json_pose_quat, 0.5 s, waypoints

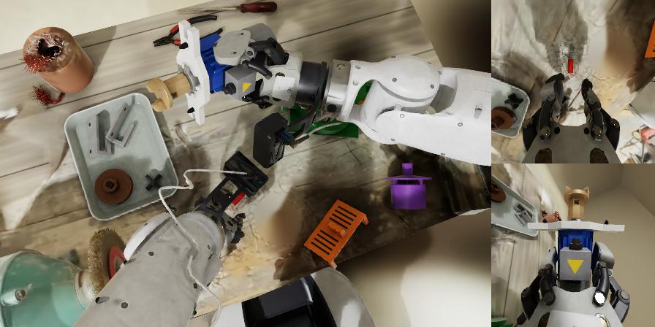R 572 51 260, 50 86 -9, 36 -11 93, 65. L 394 92 47, 22 -36 -91, -86 -51 0, 31. Camera 344 107 703, 19 -11 -98, -31 -95 4
{"right": {"position": [0.572, 0.051, 0.260], "rotation": [0.053, 0.320, 0.667, 0.671], "gripper": 0.065}, "left": {"position": [0.394, 0.092, 0.047], "rotation": [0.107, 0.848, -0.483, 0.190], "gripper": 0.031}}

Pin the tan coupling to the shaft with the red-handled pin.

{"right": {"rotation": [0.053, 0.321, 0.666, 0.671], "gripper": 0.024}, "left": {"position": [0.402, 0.093, 0.045], "rotation": [0.109, 0.843, -0.491, 0.188], "gripper": 0.030}}
